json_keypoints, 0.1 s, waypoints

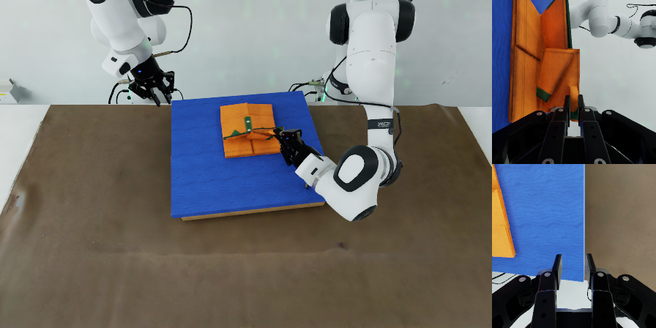R 323 -261 201, -2 21 -98, 7 -97 -21, 32. L 419 85 158, -84 -52 -13, -16 1 99, 12. Camera 1036 -40 884, -57 3 -82, 2 100 2
{"right": {"points": [326.0, -286.1, 318.2, 321.6, -235.9, 206.3, 325.3, -286.2, 195.4]}, "left": {"points": [520.3, 147.7, 173.5, 416.6, 85.3, 173.9, 421.7, 84.8, 142.3]}}

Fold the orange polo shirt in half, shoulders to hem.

{"right": {"points": [325.1, -287.0, 317.1, 320.6, -236.1, 205.4, 324.3, -286.7, 194.3]}, "left": {"points": [525.9, 141.3, 158.6, 422.9, 78.9, 156.1, 425.7, 78.4, 136.1]}}
